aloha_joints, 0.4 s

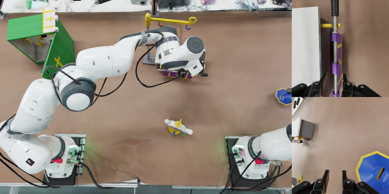R joints 2 14 -62 -138 47 98 -87, 294 -741 136, 28 71 -65, 4 -68 -73, 26. L joints -38 56 -37 -62 44 113 21, 432 -146 144, 21 -1 -98, -97 14 -21, 31. Camera -38 26 1051, 32 2 -95, 0 -100 -2
[-0.662, 0.975, -0.646, -1.081, 0.765, 1.970, 0.362, 0.36, 0.027, 0.249, -1.089, -2.408, 0.825, 1.709, -1.515, 0.31]

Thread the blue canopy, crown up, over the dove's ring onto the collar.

[-0.662, 0.975, -0.646, -1.081, 0.765, 1.970, 0.362, 0.36, -0.126, 0.431, -1.064, -2.263, 0.863, 1.631, -1.462, 0.31]
